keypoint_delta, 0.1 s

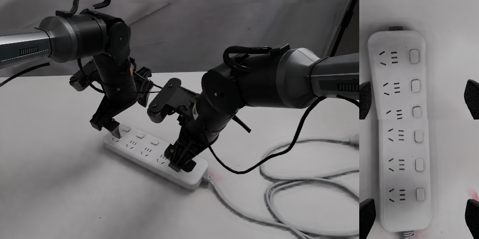R 8 395 351, -24 90 36, 54 -18 82, 90. L -122 396 438, 0 98 21, 54 -18 82, 92. Camera 483, -2 68 73, 100 3 0

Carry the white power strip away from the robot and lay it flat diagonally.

R512507490491499480500506499 L504501490498507497492497480
